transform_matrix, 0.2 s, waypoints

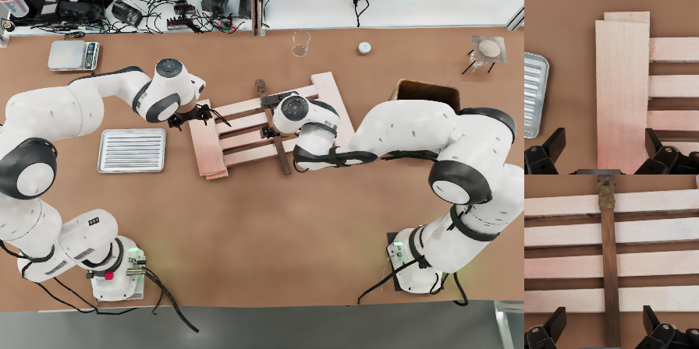R 403 -60 149, 26 5 -96, 21 -98 0, 87. L 440 250 150, -1 0 -100, 23 -97 0, 88. Camera -144 16 1294, 32 -1 -95, -3 -100 0
right matrix: 0.942 0.214 0.259 0.403 0.207 -0.977 0.055 -0.060 0.265 0.002 -0.964 0.149; gripper: 0.087
left matrix: 0.974 0.228 -0.005 0.440 0.228 -0.974 0.000 0.250 -0.005 -0.001 -1.000 0.150; gripper: 0.088

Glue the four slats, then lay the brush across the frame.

done
